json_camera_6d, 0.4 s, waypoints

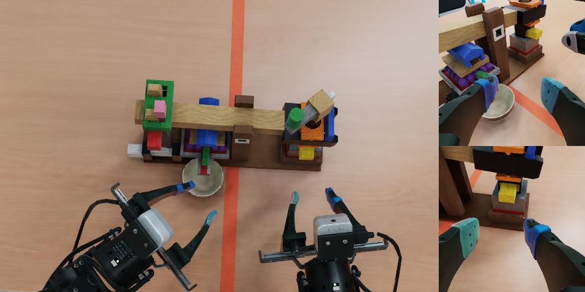R 127 71 845, -11 -84 53, 99 -10 3, 39. L -27 76 827, 76 -55 33, 62 77 -13, 40. Camera 914, 0 -29 -96
{"right": {"position": [0.127, 0.071, 0.845], "rotation": [-0.028, -0.528, -0.849, 0.994, -0.104, 0.032], "gripper": 0.039}, "left": {"position": [-0.027, 0.076, 0.827], "rotation": [0.184, -0.305, -0.934, 0.619, 0.775, -0.130], "gripper": 0.040}}

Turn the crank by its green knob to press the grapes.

{"done": true}
